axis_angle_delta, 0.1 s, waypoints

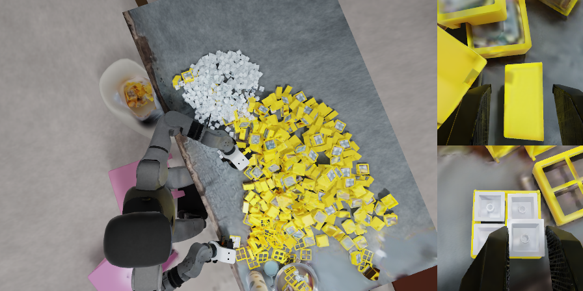R 244 -145 38, 68 -8 -73, -11 -99 1, 17. L 278 170 52, 41 -49 -77, -75 -66 2, 32. Camera 197 158 1062, 0 9 -100, 100 1 0

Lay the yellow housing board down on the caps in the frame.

right position: 0.1 0.0 -0.9; rotation: 0.04 -0.75 0.66 0.7; gripper: 1.2
left position: 0.1 -0.1 -1.3; rotation: 0.19 0.02 -0.98 1.0; gripper: 3.3
